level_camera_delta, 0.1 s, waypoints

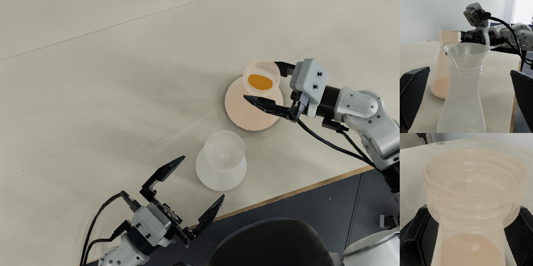R 90 816 273, -92 19 34, 35 0 94, 51. L -1 797 113, 71 -16 68, 69 -1 -72, 78. Camera 933, 0 97 23, 100 0 0

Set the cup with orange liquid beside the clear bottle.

R497503499499500500498 L500500501500501500502
